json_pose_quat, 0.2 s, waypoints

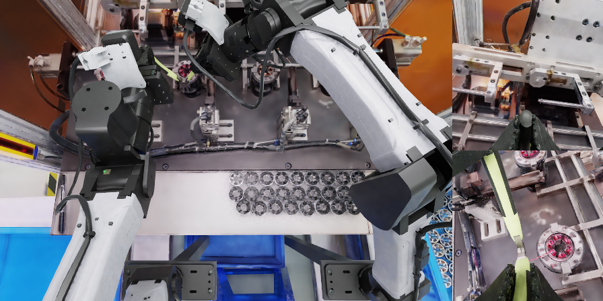R 428 149 190, 2 75 -66, 95 -21 -21, 14. L 423 233 235, 98 -3 -20, 1 -99 16, 9. Camera 151 86 636, 23 1 -97, 0 -100 -2
{"right": {"position": [0.428, 0.149, 0.190], "rotation": [0.325, -0.737, -0.537, -0.251], "gripper": 0.014}, "left": {"position": [0.423, 0.233, 0.235], "rotation": [0.061, 0.774, 0.054, 0.628], "gripper": 0.009}}

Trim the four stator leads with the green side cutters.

{"right": {"position": [0.431, 0.143, 0.192], "rotation": [0.329, -0.734, -0.535, -0.259], "gripper": 0.007}, "left": {"position": [0.427, 0.227, 0.235], "rotation": [0.077, 0.770, 0.055, 0.631], "gripper": 0.000}}
